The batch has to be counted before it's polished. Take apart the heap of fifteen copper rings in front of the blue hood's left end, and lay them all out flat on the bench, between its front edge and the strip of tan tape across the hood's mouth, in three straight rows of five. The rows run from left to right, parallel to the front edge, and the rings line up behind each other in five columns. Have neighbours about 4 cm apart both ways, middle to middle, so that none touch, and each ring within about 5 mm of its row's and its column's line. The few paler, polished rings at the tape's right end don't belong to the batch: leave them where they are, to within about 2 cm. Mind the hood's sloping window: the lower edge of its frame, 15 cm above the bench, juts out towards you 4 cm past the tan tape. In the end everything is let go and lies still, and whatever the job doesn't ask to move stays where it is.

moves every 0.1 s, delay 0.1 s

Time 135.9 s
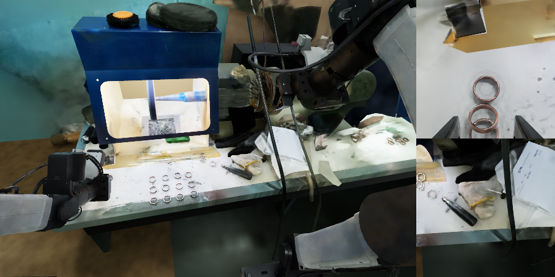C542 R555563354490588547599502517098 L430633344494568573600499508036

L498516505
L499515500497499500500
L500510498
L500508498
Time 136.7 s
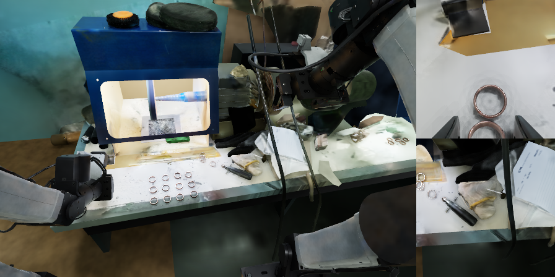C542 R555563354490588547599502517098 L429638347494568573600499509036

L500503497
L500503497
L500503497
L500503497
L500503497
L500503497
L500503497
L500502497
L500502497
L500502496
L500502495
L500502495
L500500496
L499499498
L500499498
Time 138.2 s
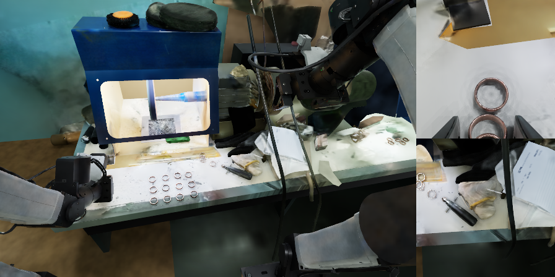C542 R555563354490588547599502517098 L429639346494569572600499509036

L500498499
L500498499
L500498499
hold
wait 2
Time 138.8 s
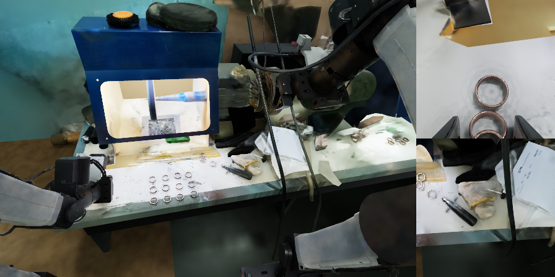C542 R555563354490588547599502517098 L429639345493569572600499510036

hold
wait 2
L500500500500500500476
L500500500500500500476
L501489501502501500489
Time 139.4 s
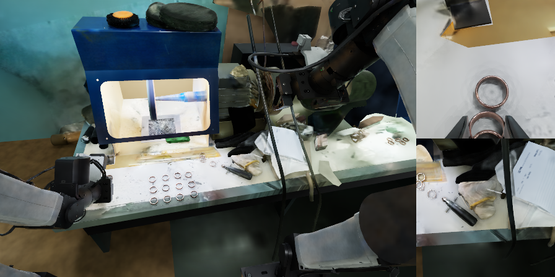C542 R555563354490588547599502517098 L429639345493568573600499510022

L502479502505501500492
L505474501506502500492
L507478498504503500492
L524495497500507500490
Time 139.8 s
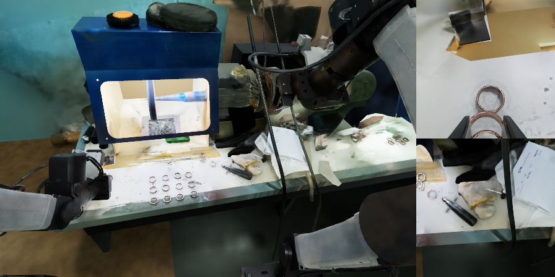C542 R555563354490588547599502517098 L429633345494565575600499509022

L539507499499511500490
L555513504500514500490
L561514508502513500490
L550516509504509501490
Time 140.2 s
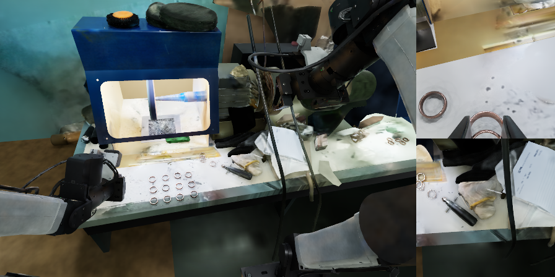C542 R555563354490588547599502517098 L444633346505563577600499494022

L534517511504504501490
L515512511505499500490
L505505512505497499490
L500503508503497500490
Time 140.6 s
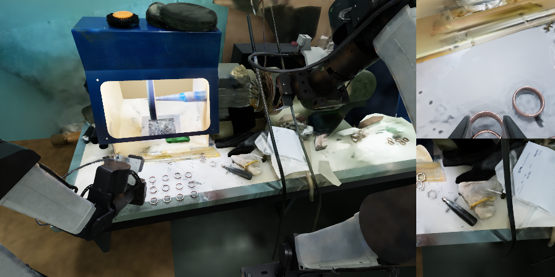C542 R555563354490588547599502517098 L456637349511558581599499487022

L500507503
L501507502
L502505501
L502504501
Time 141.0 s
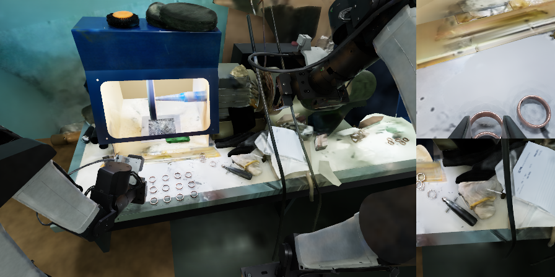C542 R555563354490588547599502517098 L455637350509556582599499489022

L502503501
L502503501
L502503501
L501502501
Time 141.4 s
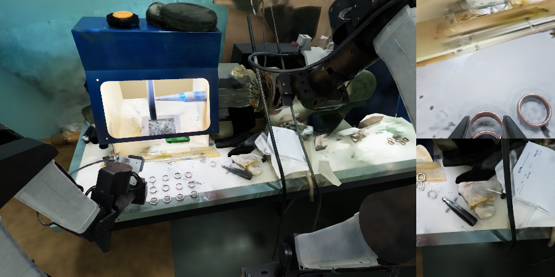C542 R555563354490588547599502517098 L455638350509557582599500490021

L501501502
hold
hold
hold
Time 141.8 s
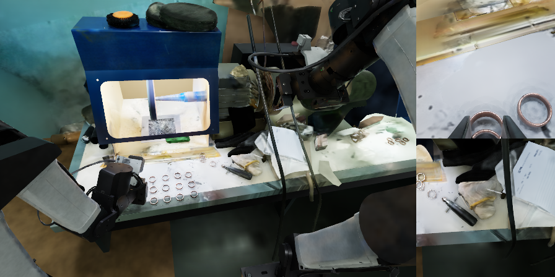C542 R555563354490588547599502517098 L455638350509556582599500490021

hold
hold
hold
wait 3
L501494501500500499514
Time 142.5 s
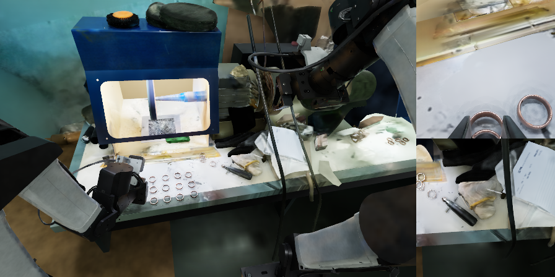C542 R555563354490588547599502517098 L455638350509556582599500490021

L501488502502500499511
L497474503505499498507
L494457507510497496500
L474452505507490495500
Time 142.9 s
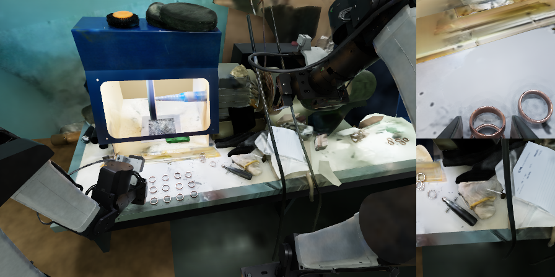C542 R555563354490588547599502517098 L455637349508558581599500490032

L455455502503483495500
L439472493493478495500
L437486486487476496500
L455504478483483497500
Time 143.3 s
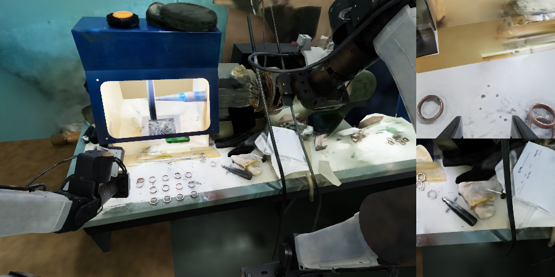C542 R555563354490588547599502517098 L440630345494566575600500508032

L475514476484490497500
L490507488492496497500
L496497500500498498500
L498492506503499498500
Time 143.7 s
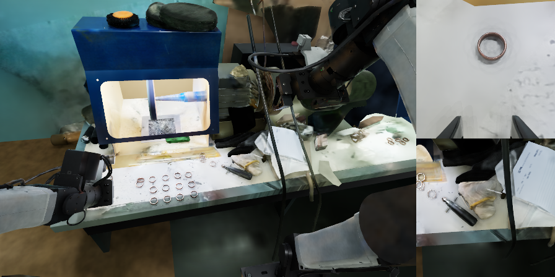C542 R555563354490588547599502517098 L431636336486580559598503519032

L498492506503499498500
L498492506503499499500
L498492506503498499500
L498493505503499499500
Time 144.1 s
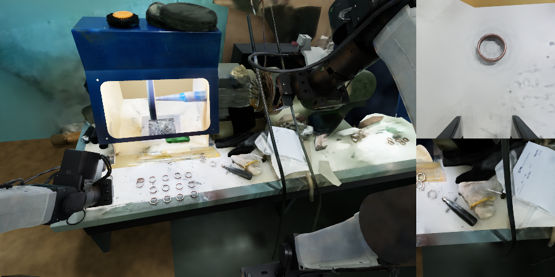C542 R555563354490588547599502517098 L431635337487580559598502519032

L499494503
L500496502
L500497502
hold
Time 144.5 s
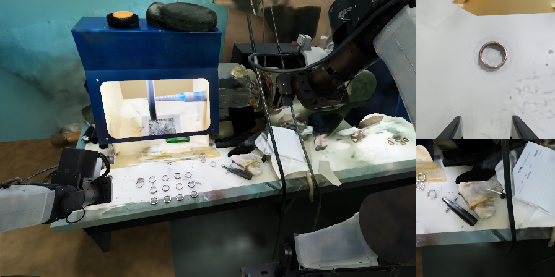C542 R555563354490588547599502517098 L430634337487579560598501520032

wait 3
L500496501
L501494501503500500500
L504501501506501502500
L506511499507501503500
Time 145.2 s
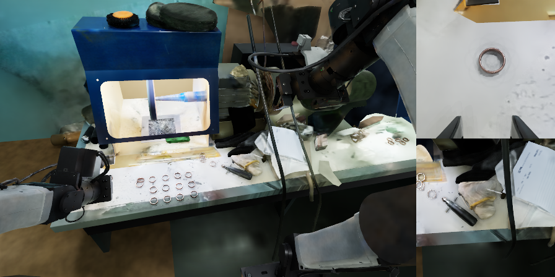C542 R555563354490588547599502517098 L430632339487576564598499520032

L503514500510499504500
L499515500511497506500
L496514496506497505500
L496520487497497505500
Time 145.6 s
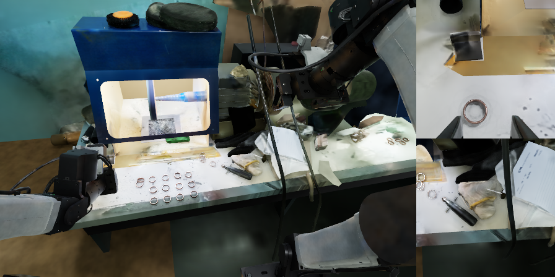C542 R555563354490588547599502517098 L432627348486557581598495520032

L496522483493498504500
L498519484494499503500
L498519485494499503500
L498519485494500502500
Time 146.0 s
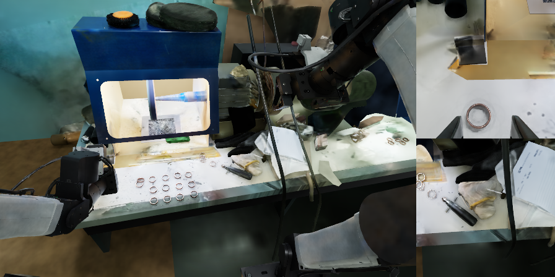C542 R555563354490588547599502517098 L432628347484558580598497521032

L499515488495500502500
L500508493497500501500
L500504497
L500502498
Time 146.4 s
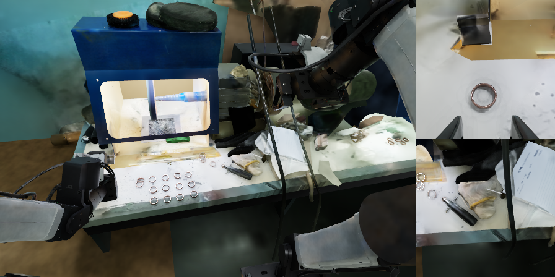C542 R555563354490588547599502517098 L431632344483561578598499522032

L500502498
hold
hold
hold
hold
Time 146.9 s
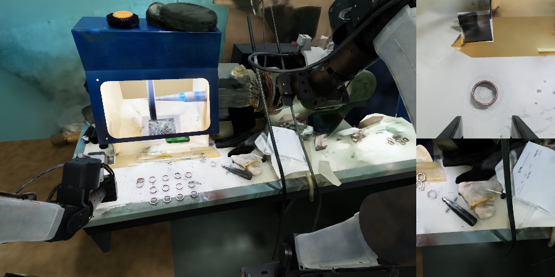C542 R555563354490588547599502517098 L431632343483561577598500522032

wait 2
L496502503500499500505
L491504505500497500505
L490508510
L490509514
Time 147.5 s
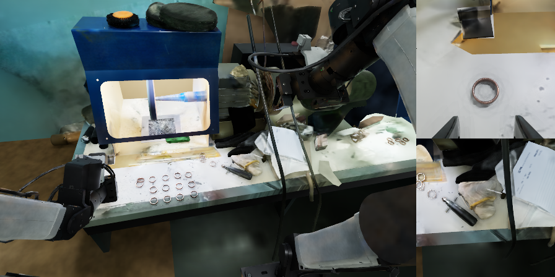C542 R555563354490588547599502517098 L431634343482562576597500522036

L492509517
L495505520
L496501523503501500500
L497497526505501500500
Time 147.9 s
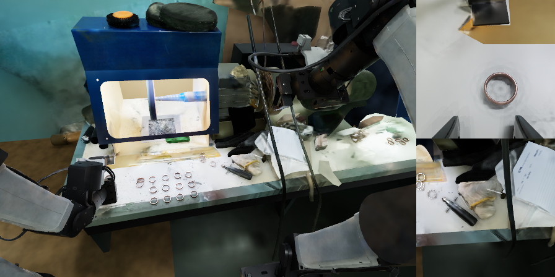C542 R555563354490588547599502517098 L428640345480564574597501525036

L497498523504502500500
L497499519
L500500515
L503500512500503500500
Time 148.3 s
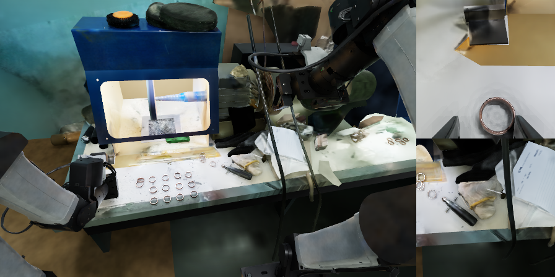C542 R555563354490588547599502517098 L428640350480561576597500525036

L503500510500503500500
L503500509500503500500
L503500508
L503500508
L502500508
L502500508
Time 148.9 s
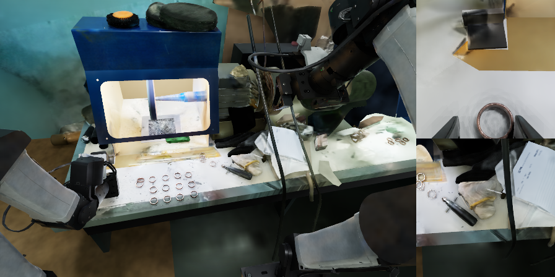C542 R555563354490588547599502517098 L428640351480561577597500525036

L502500506
L502500503
hold
hold
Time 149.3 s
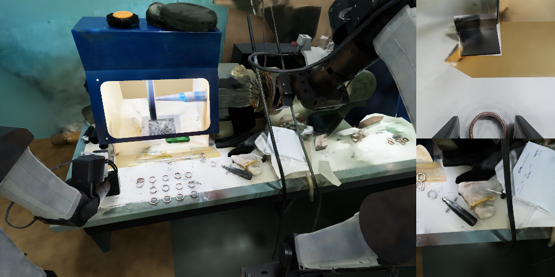C542 R555563354490588547599502517098 L428640352482561577597500523036

hold
hold
hold
L499500500500500500476
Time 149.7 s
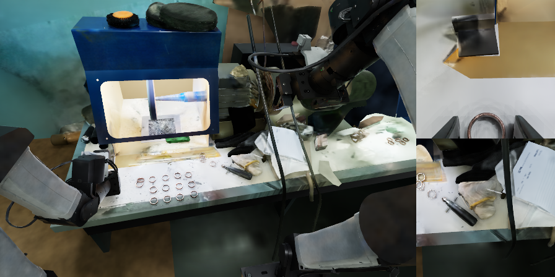C542 R555563354490588547599502517098 L429640352482561577597500523036

L499500500500500500476
L499500500500499500489
L499500500500499500491
L499500500500499500491
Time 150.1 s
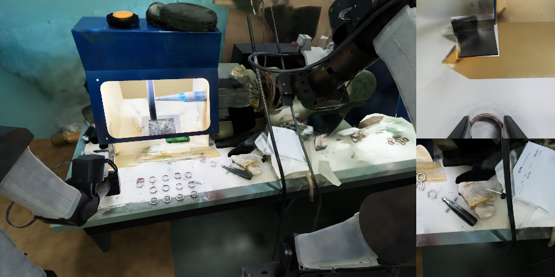C542 R555563354490588547599502517098 L429640352482561577598500522022

L499500500500499500491
L501498499
L502495497501500500490
L504491494
L505487491503501500490
L506481487504501499490
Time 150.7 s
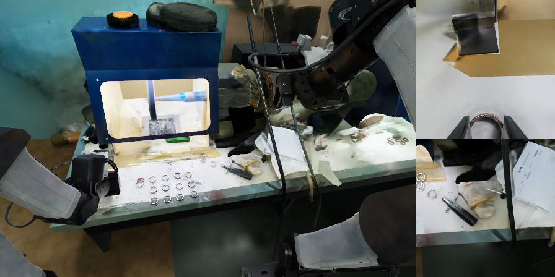C542 R555563354490588547599502517098 L429639352483562576598500522022

L507478484505501499490
L508474481506500499490
L508473480506500499490
L503486481502498500490
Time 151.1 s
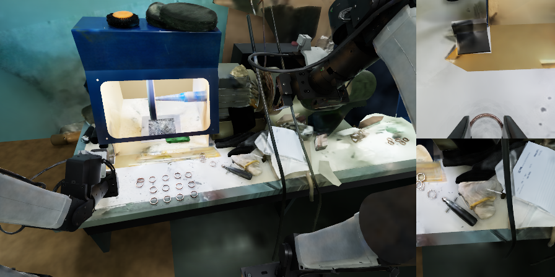C542 R555563354490588547599502517098 L431633347485561578598499519022

L498499484499496500490
L504505485498499501490
L512502486500503500490
L531496484502512500490
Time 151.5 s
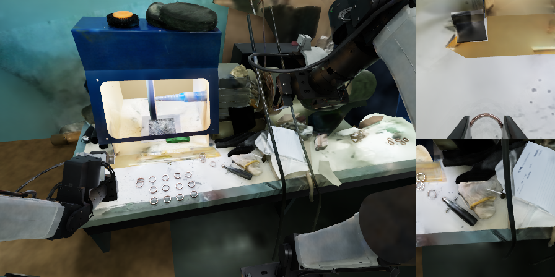C542 R555563354490588547599502517098 L433632343486563577598500518022

L545494481503518499490
L556497476502524499490
L559500473500526499490
L547513472496522501490
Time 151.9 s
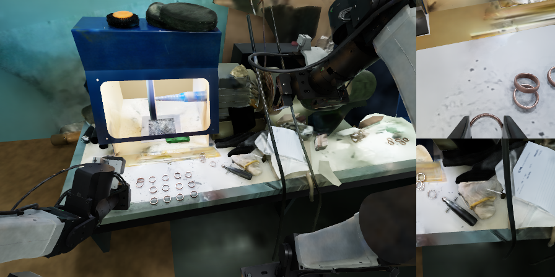C542 R555563354490588547599502517098 L448631338503562578600499497022

L534523474495518502490
L518523483497511502490
L509516491500506500490
L504509495501503500490
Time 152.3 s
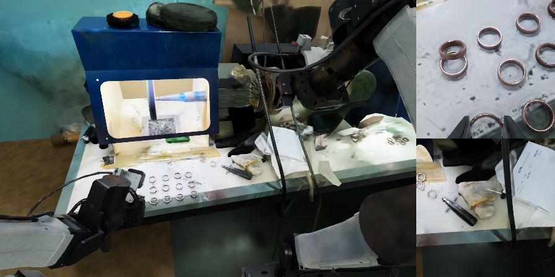C542 R555563354490588547599502517098 L459636333516565574598499479022

L501509493
L499507492
L499504493
L500502494
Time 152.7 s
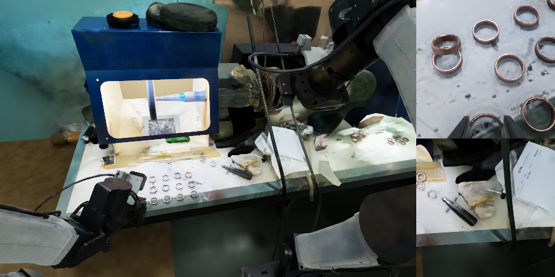C542 R555563354490588547599502517098 L460638332517566574598499479022

L500501495
L500501495
L500501496
L501499498
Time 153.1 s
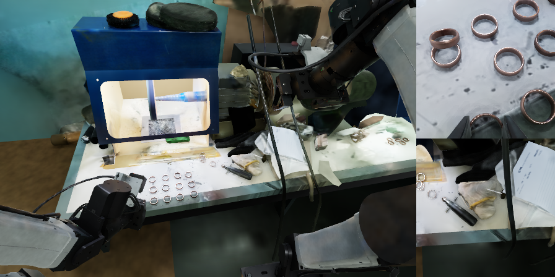C542 R555563354490588547599502517098 L460639331517566573598499478022

L501498500
hold
L500498501
hold
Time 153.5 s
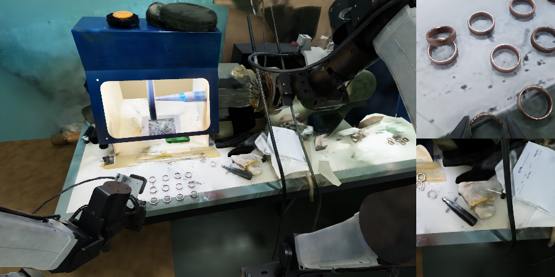C542 R555563354490588547599502517098 L460639331518565573597499477022

hold
hold
hold
L500494501501500500514
L501487503503500499511
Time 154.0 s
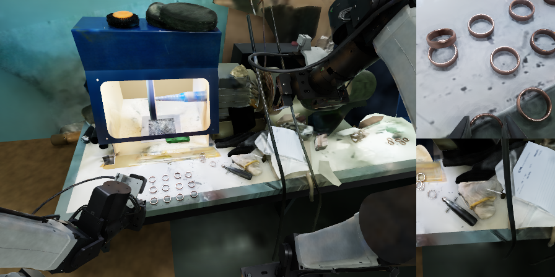C542 R555563354490588547599502517098 L460639331518565574597499477024

L503476507506499497506
L505467511509498496500
L508470525504491500500
L510475539499485504500
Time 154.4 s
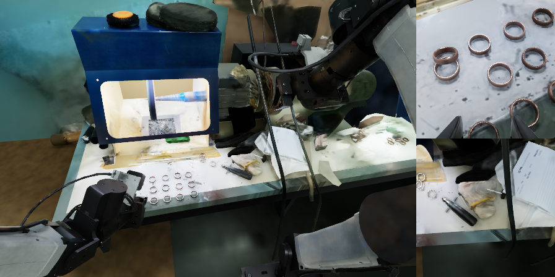C542 R555563354490588547599502517098 L461633331519561577597499477032

L504483550495475508500
L495490551494468510500
L483499533496469510500
L476502517499472509500
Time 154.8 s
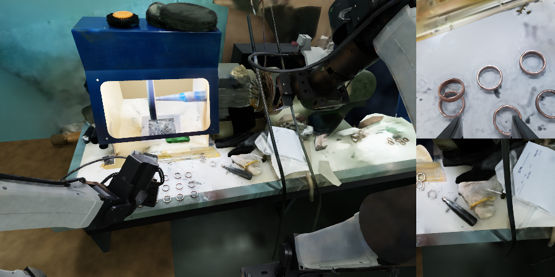C542 R555563354490588547599502517098 L463632343497571570599510494032

L480499508501481505500
L489495509503488502500
L497490512505492499500
L499491511504494499500
